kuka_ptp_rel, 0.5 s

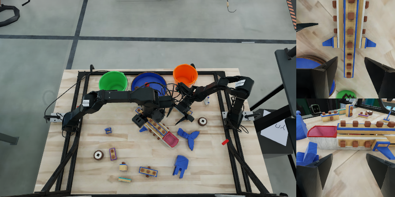R joints -30 106 36 6 -62 -62, 27 -121 46, -64 64 -42, 70 71 3, 62. L joints 4 130 124 -83 -1 47, 26 16 125, 1 0 -100, -72 69 -1, 49. Camera -297 9 1021, 43 1 -90, -1 -100 -2

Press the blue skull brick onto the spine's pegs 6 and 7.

L: PTP_REL {A1 -4.68, A2 -2.67, A3 -6.33, A4 6.80, A5 -0.92, A6 -7.91}
L: GRIP(49.3)
